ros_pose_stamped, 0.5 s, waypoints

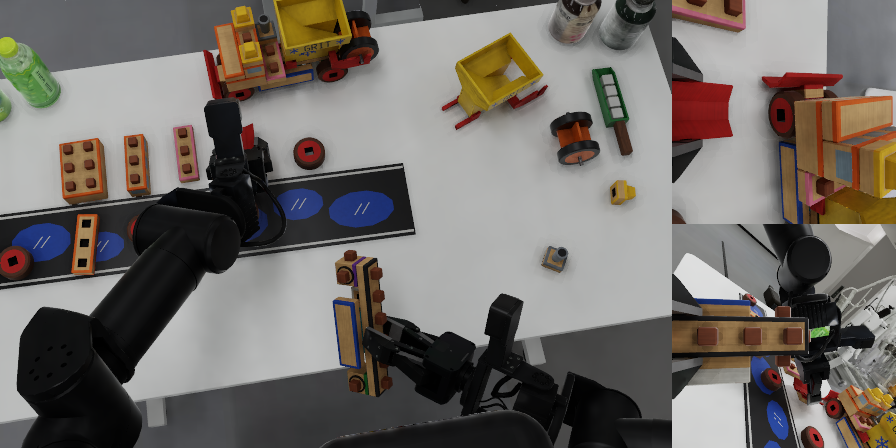R 289 -32 145, 61 75 -26, 45 -60 -66, 31. L 634 124 34, 71 -4 -70, -3 -100 3, 44. Camera 140 51 1113, 30 -5 -95, -16 -99 0
right_pose: {position: {x: 0.2886, y: -0.0322, z: 0.1452}, orientation: {x: -0.793, y: -0.051, z: -0.415, w: 0.444}}
right_gripper: {position: 0.0313}
left_pose: {position: {x: 0.6343, y: 0.1240, z: 0.0337}, orientation: {x: 0.923, y: -0.007, z: 0.385, w: 0.021}}
left_gripper: {position: 0.0437}

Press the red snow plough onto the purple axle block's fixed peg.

right_pose: {position: {x: 0.3063, y: -0.0417, z: 0.1520}, orientation: {x: -0.799, y: -0.155, z: -0.411, w: 0.410}}
right_gripper: {position: 0.0000}
left_pose: {position: {x: 0.5852, y: 0.0941, z: 0.0904}, orientation: {x: 0.945, y: -0.044, z: 0.307, w: 0.106}}
left_gripper: {position: 0.0000}
